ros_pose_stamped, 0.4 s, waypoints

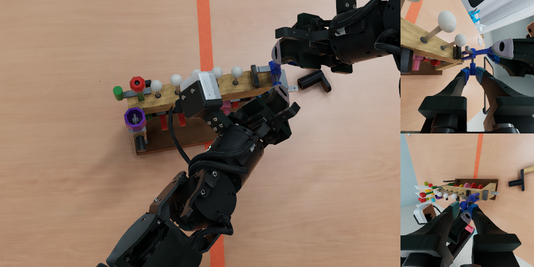R 359 -99 192, 18 60 -78, 10 -80 -59, 14. L 320 -88 154, 75 -53 -40, 5 -55 83, 10. Camera 40 25 918, 30 -2 -95, -6 -100 0
right_pose: {position: {x: 0.3592, y: -0.0991, z: 0.1916}, orientation: {x: -0.943, y: -0.020, z: -0.101, w: 0.315}}
right_gripper: {position: 0.0138}
left_pose: {position: {x: 0.3204, y: -0.0881, z: 0.1539}, orientation: {x: 0.808, y: 0.215, z: 0.349, w: 0.423}}
left_gripper: {position: 0.0098}

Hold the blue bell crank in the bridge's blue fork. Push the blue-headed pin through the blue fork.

right_gripper: {position: 0.0000}
left_pose: {position: {x: 0.3303, y: -0.0855, z: 0.1546}, orientation: {x: 0.807, y: 0.221, z: 0.349, w: 0.423}}
left_gripper: {position: 0.0000}
